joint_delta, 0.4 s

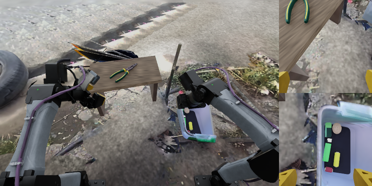R joints 29 85 85 -69 17 24, 311 -197 227, 44 -10 -89, 0 -99 11, 60. L joints 2 75 86 -61 35 34, 319 226 317, 53 -56 -64, -71 -70 2, 84. Camera -99 51 817, 63 -2 -77, -4 -100 0

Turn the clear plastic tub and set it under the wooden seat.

R503502494509519513501 L548442468482583549501
